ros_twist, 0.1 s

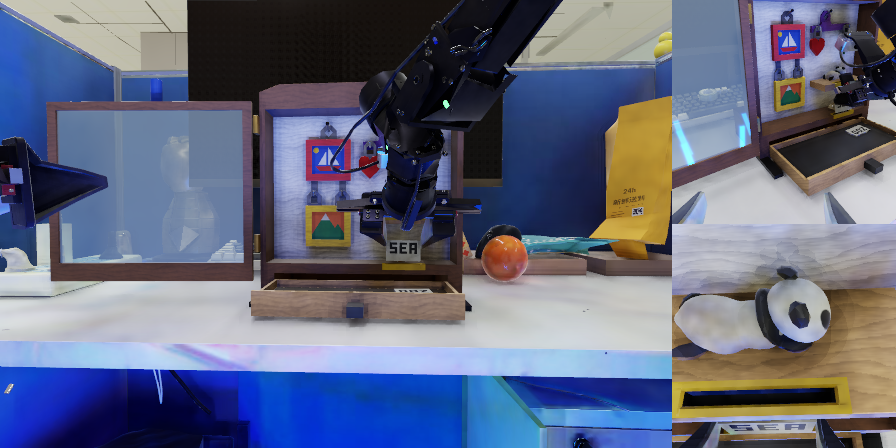R 537 -109 82, 80 -7 -60, -9 -100 -1, 45. L 333 206 148, 81 -59 6, -59 -81 1, 55. Camera -39 -17 124, 100 0 -3, 0 -100 0

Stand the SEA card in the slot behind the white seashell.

right_twist: {linear: {x: 0.009, y: -0.016, z: -0.026}, angular: {x: 0.00, y: 0.00, z: 0.00}}
right_gripper: {position: 0.000}
left_twist: {linear: {x: 0.000, y: 0.000, z: 0.000}, angular: {x: 0.00, y: 0.00, z: 0.00}}
left_gripper: {position: 0.056}
